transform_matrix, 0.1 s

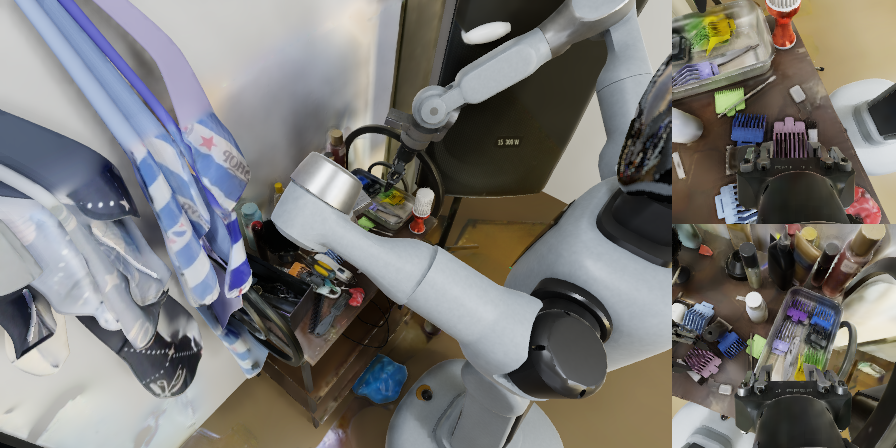R 517 -155 133, 27 8 -96, 42 -91 5, 46. L 452 20 17, -10 -36 -93, -96 26 0, 51. Camera 61 533 917, 45 -46 -77, -72 -69 0
right matrix: 0.867 0.419 0.270 0.517 0.415 -0.907 0.075 -0.155 0.277 0.047 -0.960 0.133; gripper: 0.046
left matrix: -0.245 -0.965 -0.097 0.452 -0.896 0.264 -0.358 0.020 0.370 -0.001 -0.929 0.017; gripper: 0.051

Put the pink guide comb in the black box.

right matrix: 0.866 0.420 0.271 0.517 0.416 -0.906 0.075 -0.155 0.277 0.048 -0.960 0.134
left matrix: -0.238 -0.967 -0.094 0.453 -0.897 0.256 -0.360 0.020 0.372 -0.001 -0.928 0.017; gripper: 0.035
